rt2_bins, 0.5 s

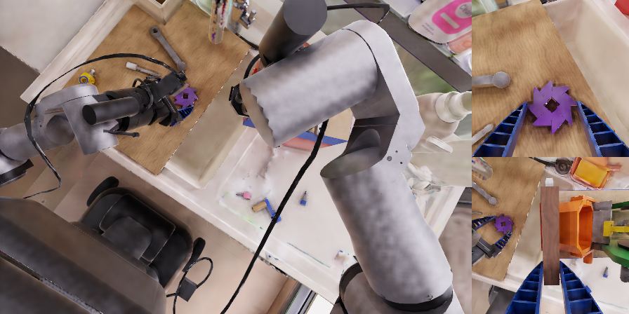R 428 -91 249, 21 8 -98, 40 -92 1, 22. L 409 85 27, 65 -26 -71, -36 -93 1, 69. Camera 249 -71 743, 15 -8 -98, 56 -81 15

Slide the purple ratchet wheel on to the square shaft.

0 136 131 128 128 128 128 255 128 128 128 128 128 128 186
